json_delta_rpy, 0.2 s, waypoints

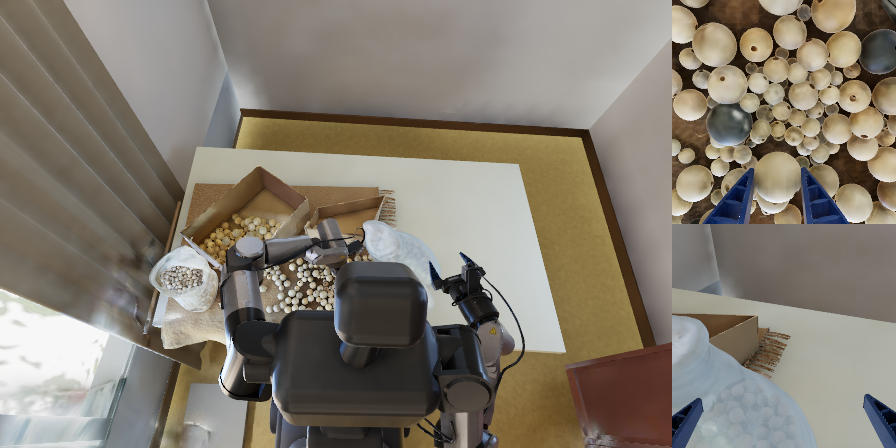R 334 -305 236, 92 29 -28, 31 -95 2, 101. L 357 46 41, 4 -5 -100, -77 -64 0, 27. Camera -102 42 1315, 46 0 -89, 2 -100 1

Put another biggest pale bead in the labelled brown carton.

{"left": {"position": {"x": 1.1, "y": -0.1, "z": 10.5}, "rotation": {"roll": -0.1, "pitch": -0.2, "yaw": 0.2}, "grip": 0.22}}
